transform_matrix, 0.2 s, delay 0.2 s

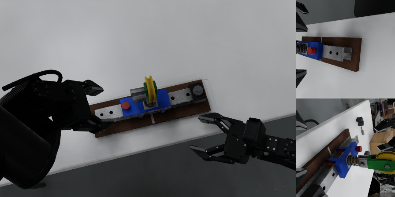R 325 -74 44, 44 79 -42, 87 -49 0, 68. L 407 133 138, 8 -54 -83, 99 15 0, 67. Camera 212 70 825, 27 -5 -96, -19 -98 0
right matrix: 0.206 0.873 0.443 0.325 0.370 -0.488 0.790 -0.074 0.906 0.002 -0.424 0.044; gripper: 0.068
left matrix: -0.123 0.989 0.084 0.407 0.825 0.149 -0.545 0.133 -0.551 0.002 -0.834 0.138; gripper: 0.067

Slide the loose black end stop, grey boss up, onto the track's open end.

right matrix: 0.207 0.872 0.443 0.325 0.371 -0.489 0.789 -0.074 0.905 0.002 -0.425 0.045; gripper: 0.069
left matrix: -0.294 0.928 0.230 0.385 0.741 0.374 -0.557 0.267 -0.603 0.007 -0.798 0.089; gripper: 0.068
